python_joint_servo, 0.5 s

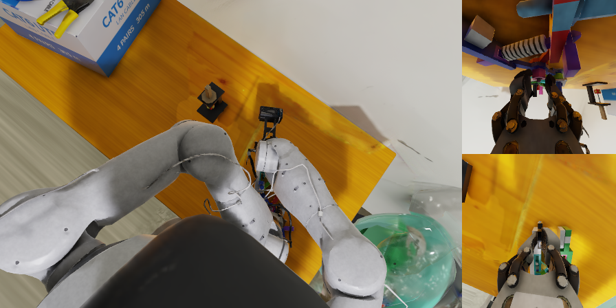R joints -8 -96 -28 -55 19 28 30, 479 107 53, 35 25 -90, 54 -84 -3, 7. L joints 5 -103 40 -86 58 -40 -64, 322 -27 44, 47 14 -87, -28 96 1, 24. Camera 182 20 1039, 19 16 -97, 63 -78 0
right.servo_j([-0.146, -1.672, -0.489, -0.959, 0.333, 0.491, 0.532])
right.gripper.move(0.007)
left.servo_j([0.085, -1.798, 0.706, -1.493, 1.005, -0.706, -1.119])
left.gripper.move(0.024)

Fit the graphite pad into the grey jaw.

right.servo_j([-0.136, -1.619, -0.487, -1.059, 0.333, 0.524, 0.500])
right.gripper.move(0.000)
left.gripper.move(0.012)
